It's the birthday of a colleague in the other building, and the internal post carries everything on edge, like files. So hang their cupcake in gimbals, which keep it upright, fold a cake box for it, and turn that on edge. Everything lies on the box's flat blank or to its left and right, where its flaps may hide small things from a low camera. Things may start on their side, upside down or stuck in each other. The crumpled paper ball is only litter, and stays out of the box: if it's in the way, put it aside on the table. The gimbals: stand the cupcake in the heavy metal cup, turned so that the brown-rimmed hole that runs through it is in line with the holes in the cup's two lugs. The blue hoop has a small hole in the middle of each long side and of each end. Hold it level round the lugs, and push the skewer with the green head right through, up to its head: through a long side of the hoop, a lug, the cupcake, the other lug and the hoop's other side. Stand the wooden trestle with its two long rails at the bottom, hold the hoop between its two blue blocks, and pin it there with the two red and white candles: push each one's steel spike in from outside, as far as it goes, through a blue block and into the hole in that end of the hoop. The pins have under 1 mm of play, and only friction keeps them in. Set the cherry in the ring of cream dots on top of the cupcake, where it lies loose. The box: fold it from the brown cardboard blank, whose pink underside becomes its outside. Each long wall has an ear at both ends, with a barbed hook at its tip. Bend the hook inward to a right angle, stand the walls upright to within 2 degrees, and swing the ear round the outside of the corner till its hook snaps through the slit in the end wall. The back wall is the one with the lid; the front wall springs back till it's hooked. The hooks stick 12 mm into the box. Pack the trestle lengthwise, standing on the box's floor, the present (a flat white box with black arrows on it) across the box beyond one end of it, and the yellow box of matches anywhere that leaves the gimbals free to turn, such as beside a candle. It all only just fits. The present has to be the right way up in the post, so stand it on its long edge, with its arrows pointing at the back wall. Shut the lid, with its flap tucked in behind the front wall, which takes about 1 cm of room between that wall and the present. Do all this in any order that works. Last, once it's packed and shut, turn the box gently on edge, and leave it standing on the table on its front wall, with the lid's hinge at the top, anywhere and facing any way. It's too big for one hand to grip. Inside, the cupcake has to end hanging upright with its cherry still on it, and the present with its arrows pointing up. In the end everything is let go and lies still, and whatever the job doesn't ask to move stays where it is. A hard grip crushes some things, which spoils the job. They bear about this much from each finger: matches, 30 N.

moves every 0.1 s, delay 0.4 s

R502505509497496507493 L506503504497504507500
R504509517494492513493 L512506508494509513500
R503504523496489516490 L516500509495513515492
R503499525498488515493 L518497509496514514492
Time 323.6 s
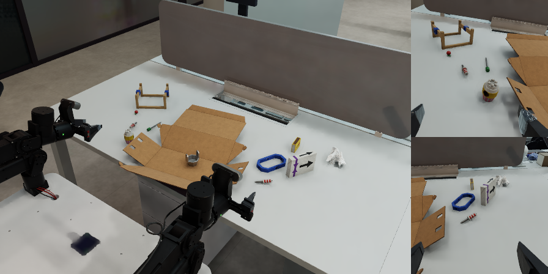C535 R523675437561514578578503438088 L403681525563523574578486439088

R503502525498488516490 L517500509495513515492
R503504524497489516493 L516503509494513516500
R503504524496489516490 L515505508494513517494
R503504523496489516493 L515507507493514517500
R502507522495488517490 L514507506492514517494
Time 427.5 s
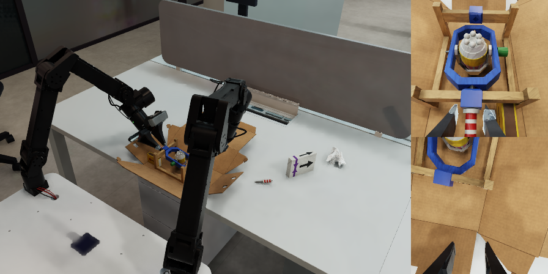C535 R510688490473595516543497590028 L465699512563561451439499421026

R541502483496490496500 L491493506
R531502485496493497500 L494494505
R526506485496492497500 L494494504
R529509486496491497500 L493492504
R535512484496491497500 L492491504
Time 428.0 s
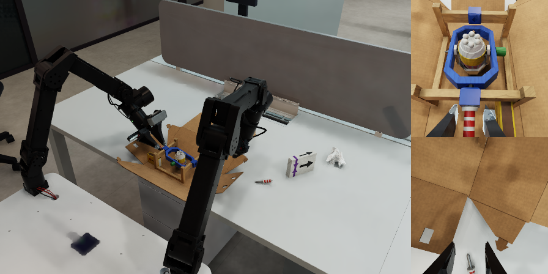C535 R527688487478597512531495595028 L464698512562561451439499421026

R528509484496494497500 L495492502
R520509487496494498500 L496488501499502499535
R516510490496494498500 L496484501498502498535
R515512489496495499500 L496482500498502498521
R514510488497497499500 L496485499
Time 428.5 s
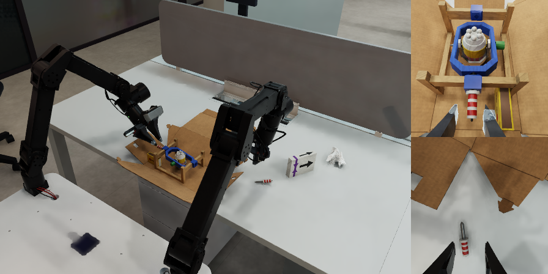C535 R542693484481598508520496598028 L461695515562562452439499420026

R512507490497498499500 L497488499
R510506492497498498500 L498489499
R509505491497498499500 L499490499
R509504491497498499500 L499490499
R509505491497498499500 L499490499
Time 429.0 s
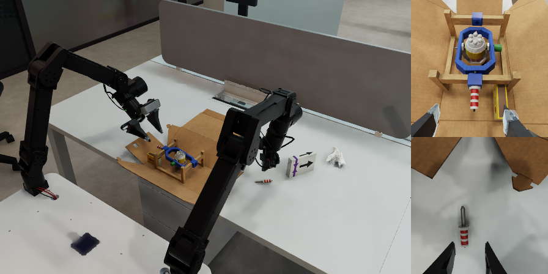C535 R548698482482598506513497599028 L459690517562561451439500421060

R508504491497498499500 L498490499
R507502492 L499493499
R505501492 L500495498
R504500492 L501496498
R503499492 L501497498
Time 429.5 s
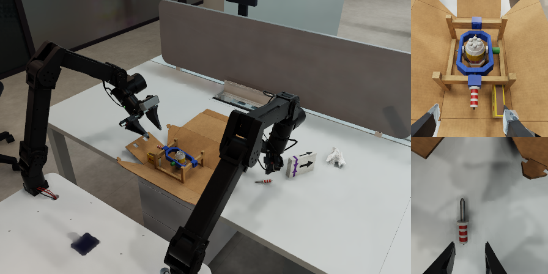C535 R551700482483598504511497599028 L458687517562561451439499421060

R502499492 L501497498
R502499492 L501497498
R502499493 L500497499
R501499495
R500499498
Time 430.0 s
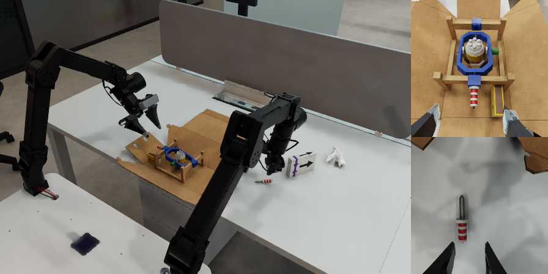C535 R552701481484599504510497599028 L458686517562561451439499421060

hold
hold
R497512499 L507503495505500506500
R495525498500501500500 L513505490510499512500
R497524501 L517508487513499517505
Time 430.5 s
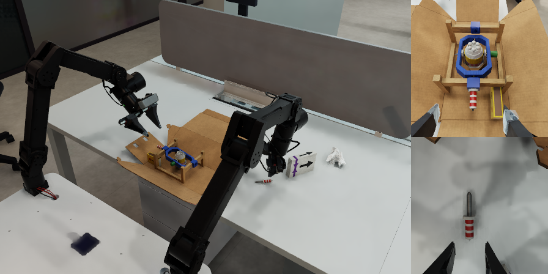C535 R553701480484599502510500600028 L458685517563560450438499421060

R500515504503501498500 L517509491514497518505
R501505505503501498500 L515511492514496519506
R501500504 L513513491514496520500
R501498503 L506510496509497514500
R500497502 L505509498508497512500
R500497502 L506510499509496513500
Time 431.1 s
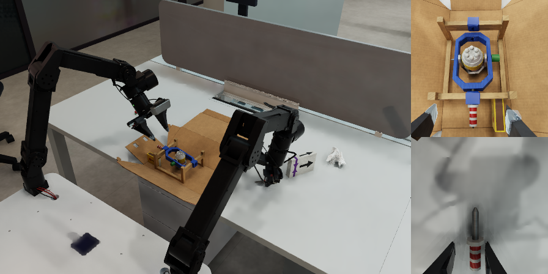C535 R551710478483599501510501599028 L465686511550577460437501422065

R500498502 L508509496510497513500
R500499502 L503507497506498509500
R500499501500500500477 L501506501505498507505
R500499501500500500477 L502506501506498507506
R499499500500500500488 L503506501507498508500
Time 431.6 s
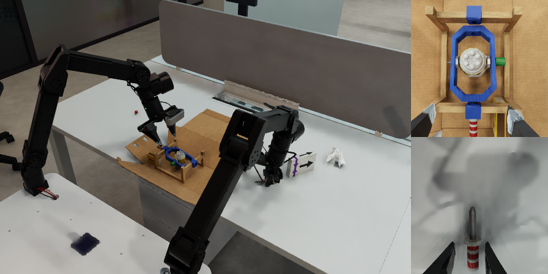C535 R551710478484599502511500599028 L470689507534590474438500421068

L504506497506498508500
L503506499506498508500
L502506500506498507500
L500505502505498505500
L499504503503498503500
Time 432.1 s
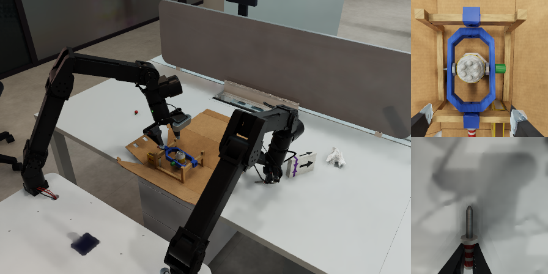C535 R551710479484599502511499599009 L473690505525595480439500421073

L499504504502499502500
L499503504502499502500
L498503504502499502500
L498503504502499502500
L499503503
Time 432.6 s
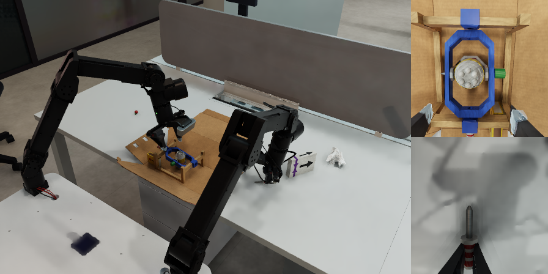C535 R551710479484599502511499599009 L474691504520597484439499421073

L500502502
hold
hold
hold
hold
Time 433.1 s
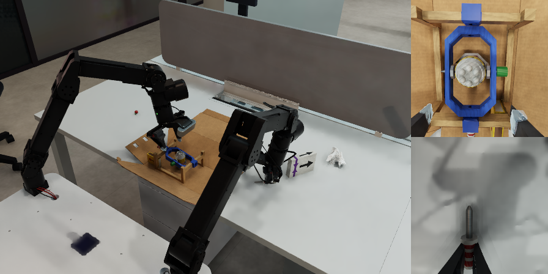C535 R551710479484599502511499599009 L474692504518597485440499420073

R499494496500506500491 L503514498501500501500
R497487491500511501491 L507528497502499502500
R496489488501516501491 L507529496
R496496487501519501491 L506521497
R496502487501520500491 L505508500
R496502488501520500491 L503504500
R496501489501520500491
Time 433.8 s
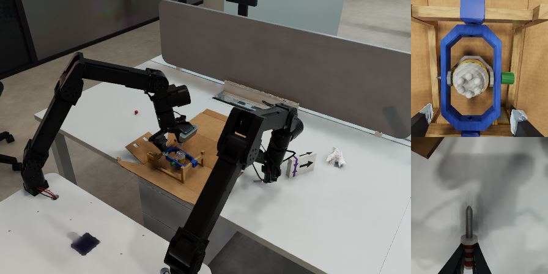C535 R550708477484599503516500599009 L474696504516598487440499420073

R497501488501520500491
R497503489502519501491 L500501499500501500477
R497505490502518501491 L500501499500501500477
R499508495501512500491 L500501499500501500488
R501510501501505500491 L500500499500500500491
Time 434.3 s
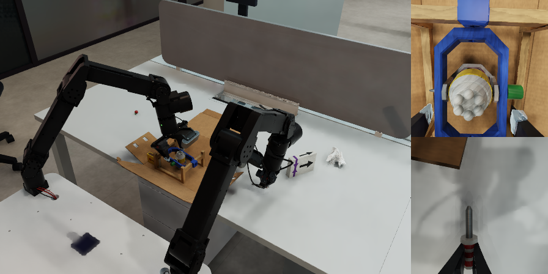C535 R546707469486599507547500588009 L476702504516598488441500419073

R502507502 L500500499500500500491
R501504502 L500501499500500500491
R500504501500500501519 L500500500
R500504500500501501519
R500504500500501501514
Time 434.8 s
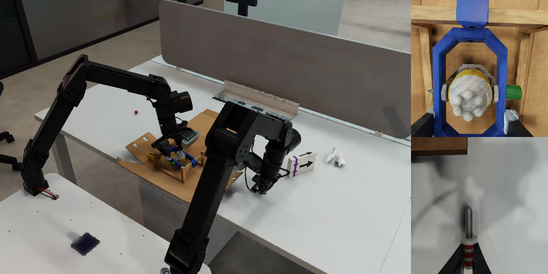C535 R545709465487599510563500578009 L476702504516598488441500419060

R500504501
R500503501
hold
hold
hold
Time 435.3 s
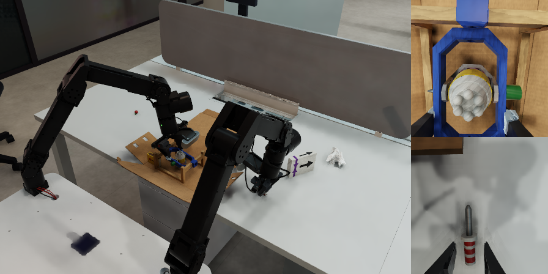C535 R545709465487599511563500578027 L476702504516598488441500419060

hold
R502496499504499505500
R503492497509499511500
R503491496511499514500
R500493496511498515500
R499495497512498515500
R499496497512498515500
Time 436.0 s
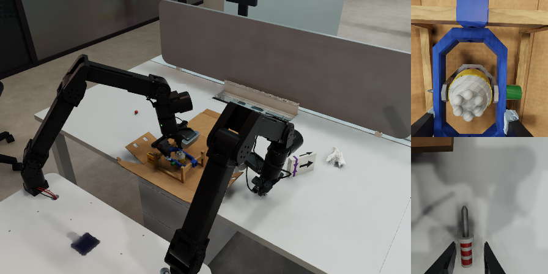C535 R546709466483598515564499577027 L476702504516598488441500419060

R500496497512498515500
R499495498512497515500
R499495497512498516500
R498494497512498516500
R497495498508498510500
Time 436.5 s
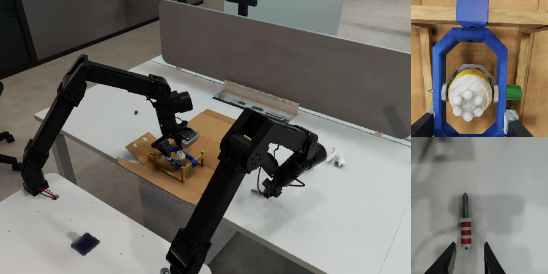C535 R549707464463587532565499576027 L476702504516598488441500419060

R495496499504498505500
R496497501
R496498501
R496498500
R496498500
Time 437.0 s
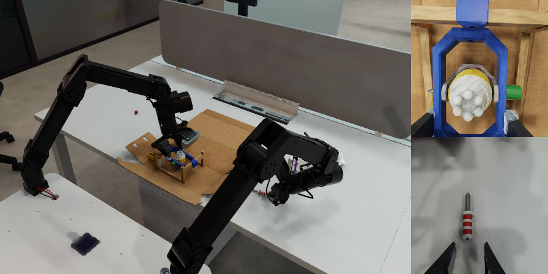C535 R550706462447573544564500577027 L476702504516598488441500419060

R497499500
R498499500
hold
hold
hold
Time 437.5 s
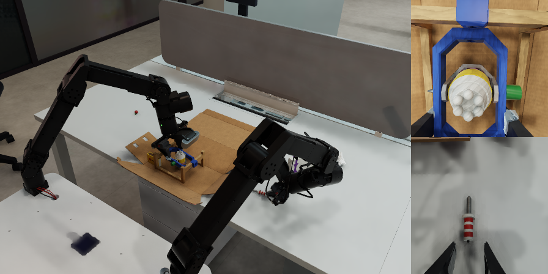C535 R550705462446571545563500577027 L476702504516598488441500419060

hold
R496503502 L500500500499501499490
R492506504500499500500
R493506506 L499500500498500498490
R496504506501499498500
R497503505 L499499500498501498490
R498503505 L499498500498501497490
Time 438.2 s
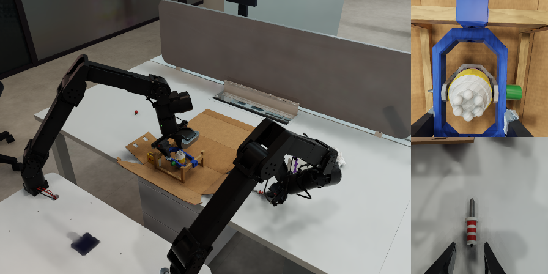C535 R548706462445571544563501578027 L476702504516598488441500419060

R499503504 L499498500498501497490
R501501503 L499498500497501497490
R502499502 L499498500497501496490
R502498502 L500498499496501495490
R502498502 L500497499496501495490
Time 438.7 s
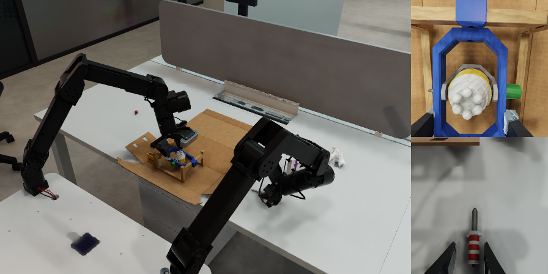C535 R545709464444571543561500579027 L476702504519597486440500420060

R502498501500501499478 L500497499496501495490
R502499501500501500478 L500498499495501495490
R501499501500500500489 L501498498495501495490
L501498498496502495490
L501498498497501497490
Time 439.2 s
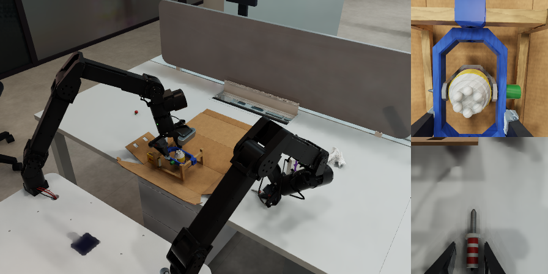C535 R544709464444571543561500579027 L475701504524596483440501420060

L502498498497501498490
L502499497498501498490
L502499497498501498490
L502499498
L501498498
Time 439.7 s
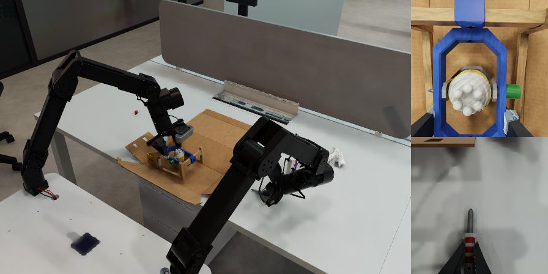C535 R545709465445571544561499579009 L475700504529593480440501420060

L501498498
L501499498
L501499498
L501499498
L501499498
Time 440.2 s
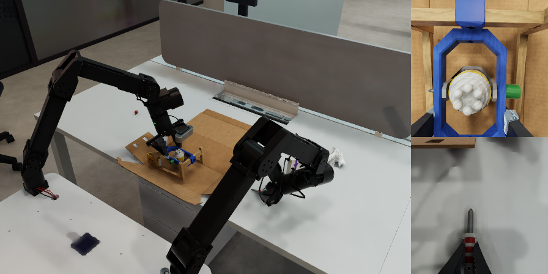C535 R545709465445571543561499579009 L475700504530593478439501420060

L501499498
hold
hold
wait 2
R496479501
R493457502
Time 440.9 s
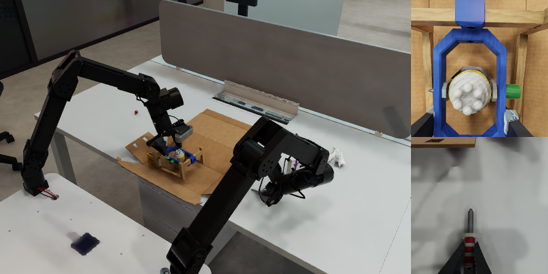C535 R545709465445571543561500579009 L475700504531592477439501421060

R483444506502500501491
R475444508502501503491
R468462510502501505491
R466475511502501504491
R467483512502501504491
R468489515503502503491
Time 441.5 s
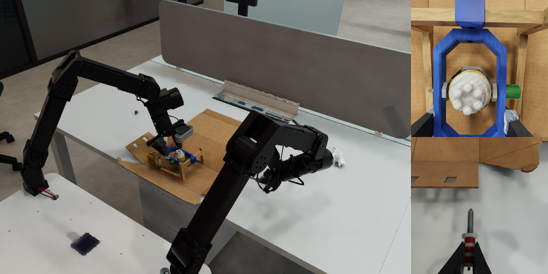C535 R541694467444570544561499579009 L475700503531592477439501421060

R467494515504502503491
R466498516504502503491
R469504516505502503491
R470510516505502503491
R474512515504501502491
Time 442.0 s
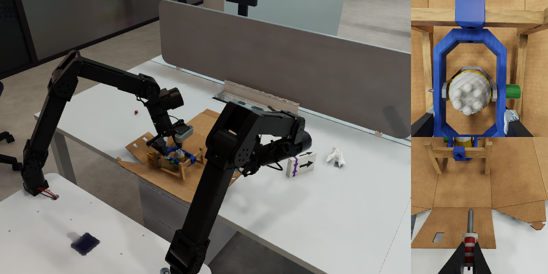C535 R526685471440566545561501579009 L475700503531592477439501421060

R485506512503501501491
R491507510504502501491
R493510507503502501491
R493511506
R494509506
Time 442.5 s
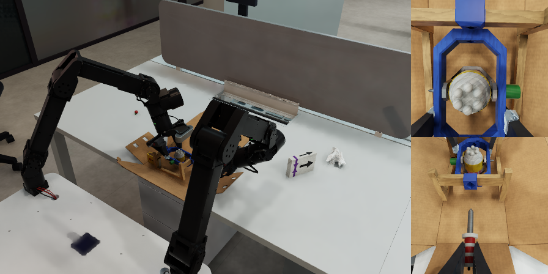C535 R509690477436561547561502579009 L475700503531592477439501421060

R496508505
R497507505502500501491
R497506504
R496506504
R496505504
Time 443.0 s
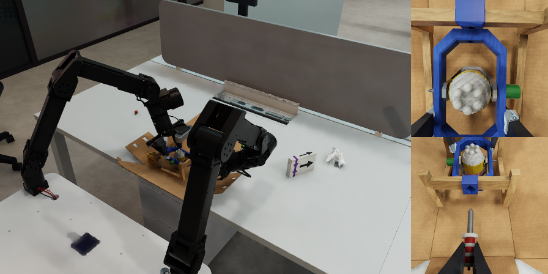C535 R505695479436560549562501579009 L475700503531592477439501421060

R497505504
R499503503
R500501502
R500499502
hold
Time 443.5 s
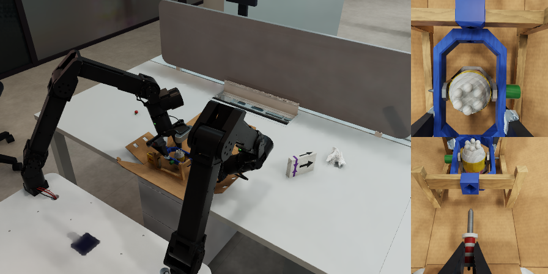C535 R503698480436559549562501579009 L475700503530593477439501421060

hold
hold
hold
hold
R497491501501501500491
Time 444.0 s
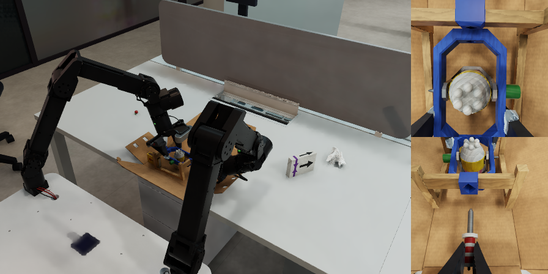C535 R503699481436559550562501579009 L475700503530593477439501421060

R495483502
R494477503
R494476502
R491485506
R487493510
R492502507
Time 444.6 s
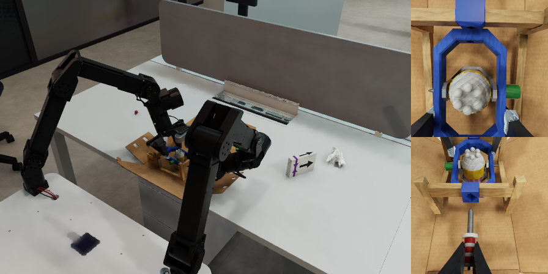C535 R502695481436558551562500578009 L475700503530593477439501421060

R499507503
R503510501
R503512501
R503513501
R503513500
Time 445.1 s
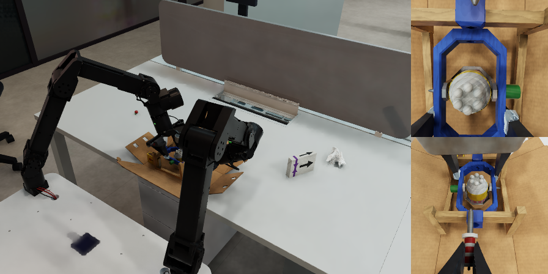C535 R497690484435557550562500579009 L475700503530593477439501421060

R507511497
R511509494497501498491 L501499499
R513508491497501498491 L502499498
R512506491497501497491 L502499498
R508503495 L502499499
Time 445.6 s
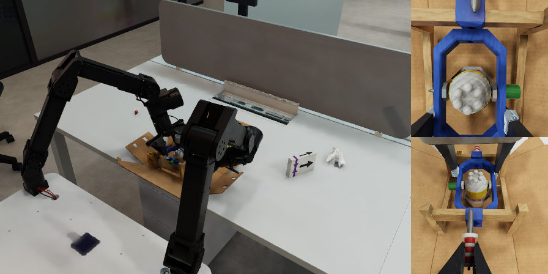C535 R496693485434555552562499579009 L475701504530593479439501421060

R506505498
R505508499
R504508499
R504509499
R505510498
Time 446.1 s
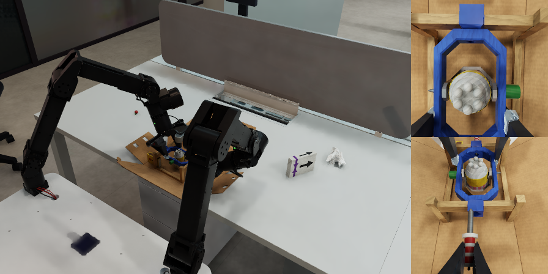C535 R500695482435556551563502578009 L475700504530593478439501421060

R505509498
R504506499
R503504500
R503504500
R503504499
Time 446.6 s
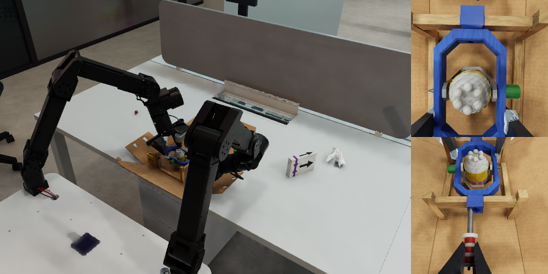C535 R500697481435556551562502578009 L475700504530593478439501421060

R503504499
R502503499
R502502500
hold
hold
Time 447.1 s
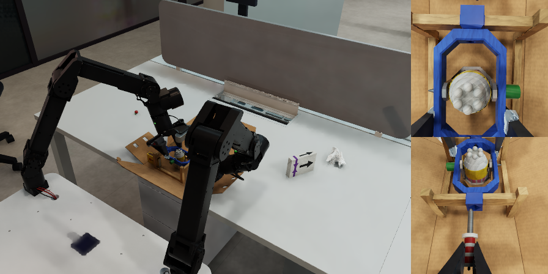C535 R501698481435557551563501578009 L475700504530593478439501421060

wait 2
R500499503
R499500505 L499499500
R496500505 L500498500
R494500506499499500491 L500497500
R493500506 L499498500
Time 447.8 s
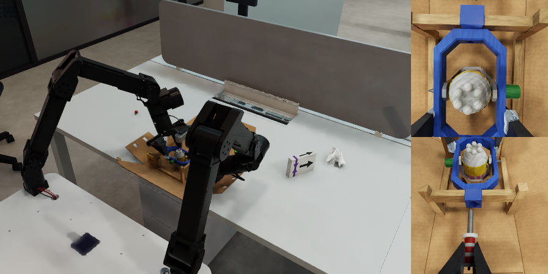C535 R501698481436558551563501578009 L475700504530593478439501421060

R493500505
R493500505
R492499506
R491498506
R491498506
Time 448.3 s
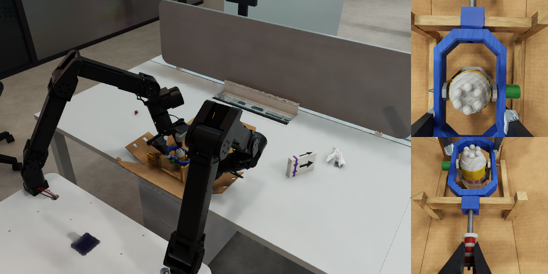C535 R500698484436558550562500579009 L476700504531592478439501421060

R491499506
R491499506
R494499504
R494498504
R493498505501499501491
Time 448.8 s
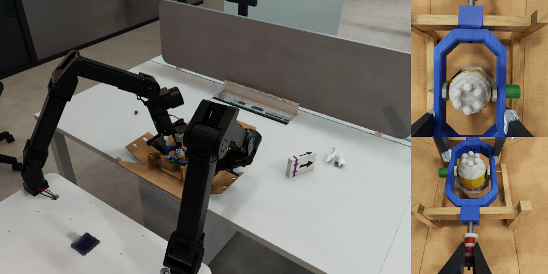C535 R497699486436559550562500579009 L475700504530593478439501421060

R494498504
R496498503
R497498503
R497498502
R497498502
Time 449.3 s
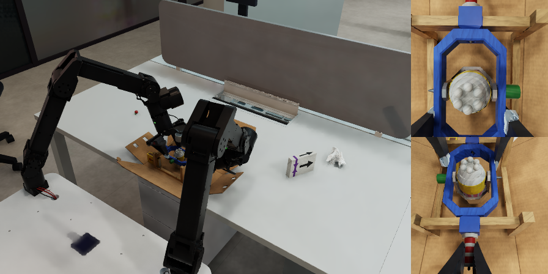C535 R495699488436559549562501579009 L475700504530593477439501421060

R497498502
R497498502
R497498502
R498498501 L502499499
R498498501 L502499498
R498498501 L502499498
R498498501 L502499498
R498498501 L501499498
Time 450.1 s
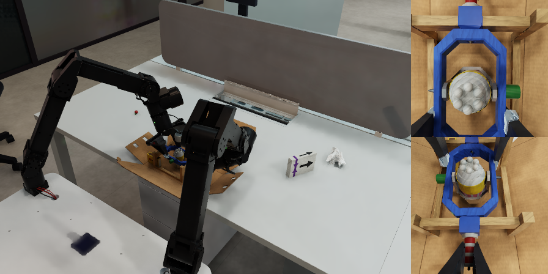C535 R494699488436559549562501579009 L475700504530593478439501421060

R498498501 L501500499
R498498501 L502500498
R499498500 L502500498
R499498500 L501500499
R498498500 L502499499
R499498500 L502500498
L501500499499500500514
hold
R501501500 L499501502501500501509
R506503498 L491506510503498504500
R506503498 L491506510503497504500
R505503499 L491506510503497504500
R503503499 L487492512503498504500
R502503499 L484477513502498503500
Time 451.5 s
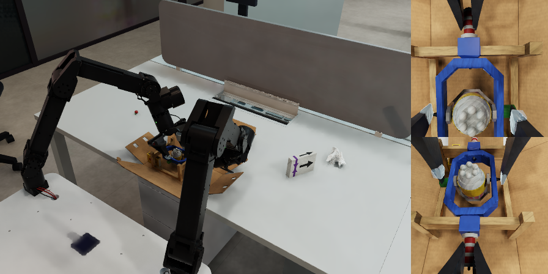C535 R493698489434557549560501580009 L478698501533591475437501422073

R502502499 L484466512
R502502499 L484464511
R501502499 L479481512498500499494
R501502500 L476496514495500496494
L475505515493501493491
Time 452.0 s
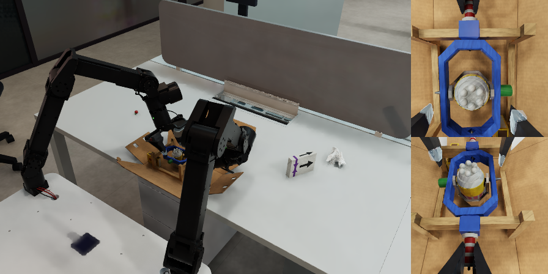C535 R493698489435557549561501579009 L474693504531592477439501421073

L478504518493501491494
L482501515494501491491
L485501511495501492494
L487501508495501494500
L492500505497501496500
